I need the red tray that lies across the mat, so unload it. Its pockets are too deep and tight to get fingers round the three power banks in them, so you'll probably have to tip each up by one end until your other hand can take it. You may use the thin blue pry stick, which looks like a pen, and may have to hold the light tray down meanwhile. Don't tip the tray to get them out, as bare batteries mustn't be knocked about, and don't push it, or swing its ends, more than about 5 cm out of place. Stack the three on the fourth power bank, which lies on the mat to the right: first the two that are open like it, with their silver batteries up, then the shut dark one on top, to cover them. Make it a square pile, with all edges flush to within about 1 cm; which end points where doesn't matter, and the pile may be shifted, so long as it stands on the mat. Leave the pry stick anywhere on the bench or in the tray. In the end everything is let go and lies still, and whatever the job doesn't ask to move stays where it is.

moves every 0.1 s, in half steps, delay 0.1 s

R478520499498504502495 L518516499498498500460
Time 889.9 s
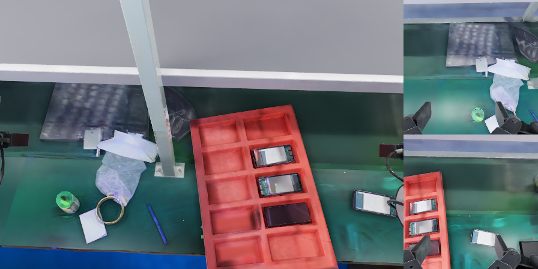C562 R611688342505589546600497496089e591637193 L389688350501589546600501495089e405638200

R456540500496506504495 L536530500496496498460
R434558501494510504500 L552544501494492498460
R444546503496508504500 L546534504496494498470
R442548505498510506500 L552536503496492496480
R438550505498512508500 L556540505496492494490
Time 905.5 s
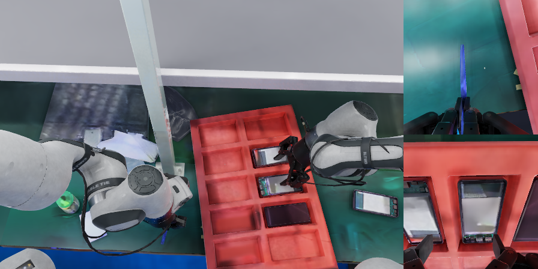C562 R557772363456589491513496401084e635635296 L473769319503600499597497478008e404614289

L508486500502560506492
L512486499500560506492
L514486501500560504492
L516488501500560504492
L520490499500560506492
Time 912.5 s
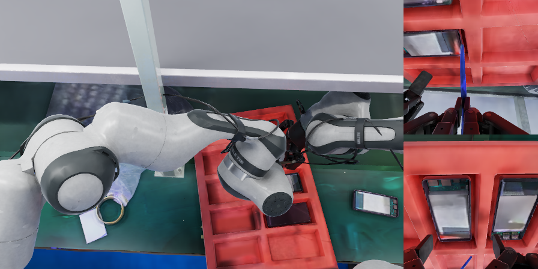C562 R556770376455589491513496401084e634640303 L538756384497563578400503494008e442647317

R499512518 L501506524510506500492
R497516524 L503508530512508499492
R493518526 L505510528510506498492
R491518526 L509512524508504498492
R491518522 L511514519508504496492
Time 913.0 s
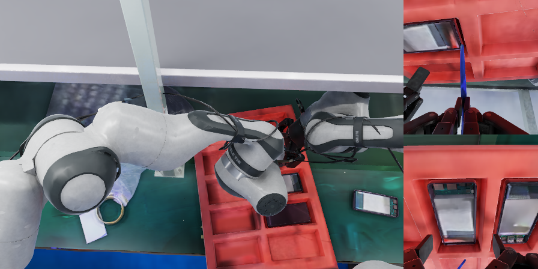C562 R556772379456589491513497401084e634641304 L538756389500558581400501499008e442647317

R493516522 L513516517508504496492
R495516520 L513520517506504496492
R495514520 L513522517506502494492
R495512514 L511520513504500494492
R494510510 L510518509502498494492
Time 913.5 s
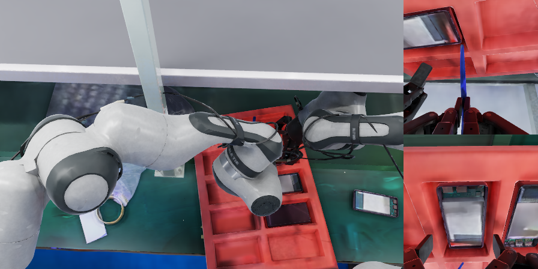C562 R556774382456589491513497401084e633643307 L538756392503554584400500503008e442648317

R496508506 L512516505
R496506504 L512516505498498494492
R496504504 L512516505498498494492
R496504502 L512514505498498494492
R496504502 L510514506
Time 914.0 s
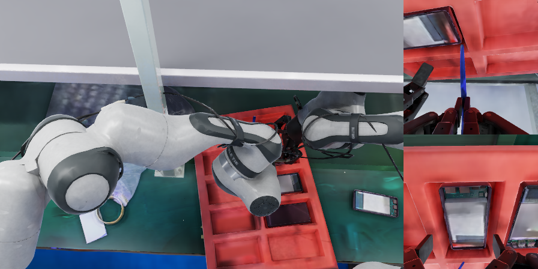C562 R555774383456589491513497401084e633644308 L538756392503554584400501503008e443649318

R498504502 L510512504
L508508502
L506502500
L504498498
L502496498
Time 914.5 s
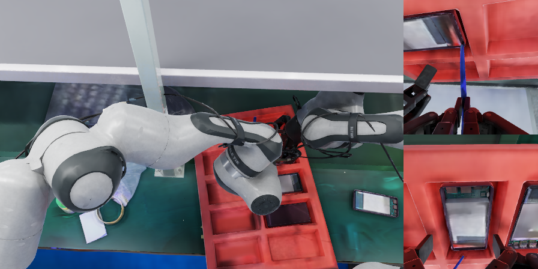C562 R555775383455589491513496401084e633645308 L539759393504554584400503502008e443651319

L500496498
hold
L496498500
L496498500
L496498500
L496498500
L496498500
L494502496502500504492
L492508492
L492508492
L492510492
L492510494
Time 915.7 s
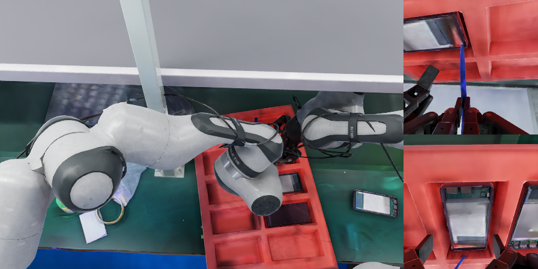C562 R555775383455589491513496401084e633645308 L540759392504554584400503503008e443651319

L492510494
L492508496
L492506496
L494504496
L494502496
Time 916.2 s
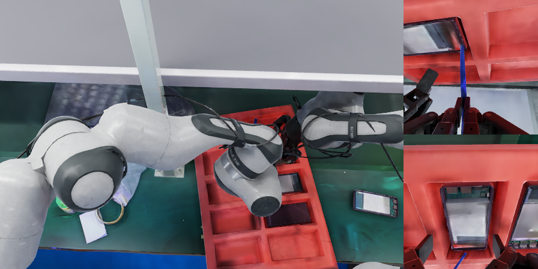C562 R555775383455589491513496401084e633645308 L540760392504555584400503503008e444651319

L494502496
L494502496
L496502496
hold
hold
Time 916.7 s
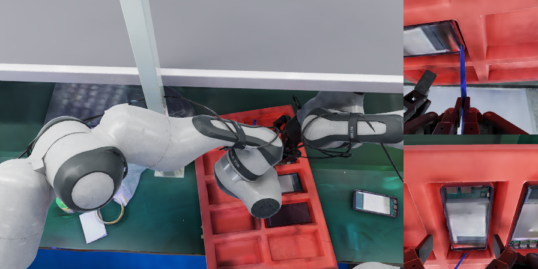C562 R555775383455589491513496401084e633645308 L539760392503554584400501503008e444652319

hold
hold
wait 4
L502496500500504506492
L504496502501508512492
L504498500501510514492
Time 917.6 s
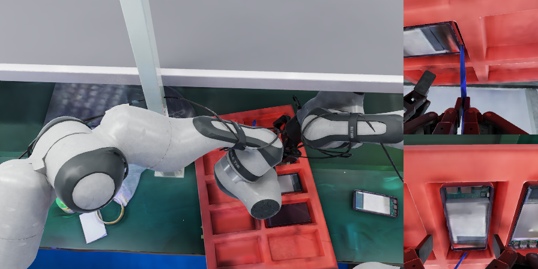C562 R555775383455589491513496401084e633645308 L539761392503554584400501503008e444652319

L504498500501510514492
L504502498499506512492
L504506496498504508492
L502510496498504506492
L502514494498502506492
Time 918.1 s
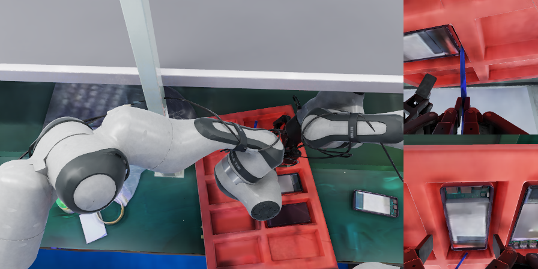C562 R555775383455589491513496401084e633645308 L539761391503553585400497506008e445652318

L502518494
L502518494
L502516496
L502512498
L500510500
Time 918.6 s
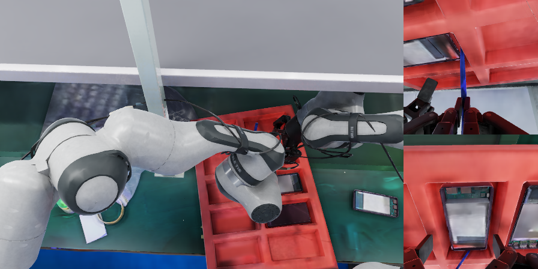C562 R555775383455589491513496401084e633645308 L540762390504553585400496507008e445652318

L500508502
L500508502
L500508502
L500508502
L500508502
L500508502
L498506502
hold
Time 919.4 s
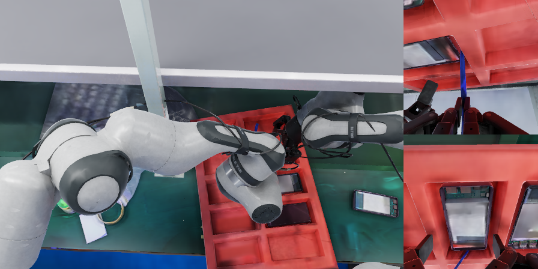C562 R555775383455589491513496401084e633645308 L540763390503553585400494507008e446653318

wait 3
R500508500
R498514500 L496500498500498498492
R498514500
R500520502 L496500498500496494492
R500524504 L496500500500494490492
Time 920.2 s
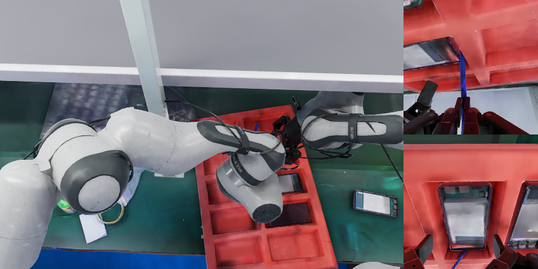C562 R555775382456589490514496401084e633645308 L540764390503553585400494507008e446653318

R498526504 L496500500499490484492
R496526506 L498500502499486478492
R492522508 L500500502499484472492
R490520508 L504498502498482468492
R489518511 L508498502498482468492
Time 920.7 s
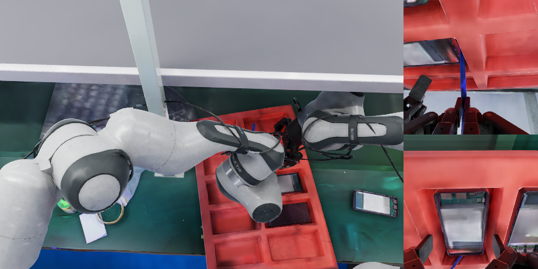C562 R556777382456589490514495401084e633645308 L539765391501554584400502500008e446654319

R489518511 L510498500498484466492
R489518511 L514498499498486468492
R491518510 L516498497501488472492
R491514512 L518496497501492478492
R491512512 L520492497501496484492
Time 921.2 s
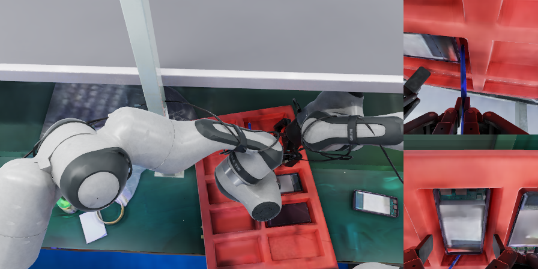C562 R556777381457590490514495401084e633645309 L537765391500554584402516489008e445654320

R491512512 L520492497501500486492
R491512512 L520492497499500488492
R491512512 L520492497500502490492
R491512512 L520492497500502490492
R491512512 L520492497502502490492
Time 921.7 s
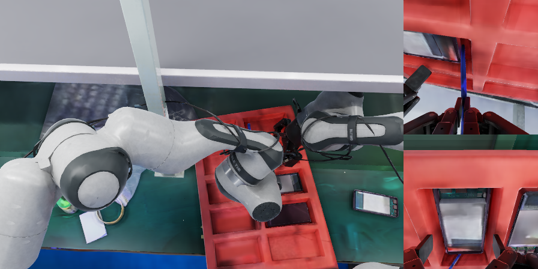C562 R556777381457590490514495401084e633645309 L537765391500554584402518488008e445655320

R491512512 L520492497502502492492
R491512512 L520492497502504494492
R491512512 L520492497502504494492
R491512512 L520492497502504494492
R491512512 L520492497502504496492
R491512512 L520492497502504496492
R491512512 L520492497502504496492
R491512512 L520492497502504496492
R491512512 L518488497502504496492
R491512512 L518482497502504496492
R491512512 L518474497502506498492
R491512512 L518464497502508500492
R491512512 L520450497502508502492
